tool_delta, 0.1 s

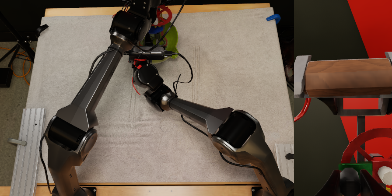R -63 728 520, 4 -24 97, 100 0 -4, 18. L -37 643 602, 3 40 91, 100 0 -3, 74. Camera 968, -6 93 37, 100 7 0

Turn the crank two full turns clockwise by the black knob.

R501501501500500501482 L500500500500500500459
